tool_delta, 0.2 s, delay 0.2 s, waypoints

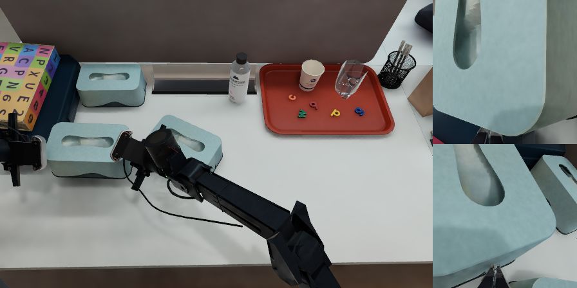R -198 722 440, -69 48 55, 40 -39 83, 0. L -420 706 439, 46 69 56, -2 64 -77, 0. Camera 851, 2 84 54, 100 -2 0

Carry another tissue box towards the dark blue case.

R513445528502515493500 L511530540505522500500
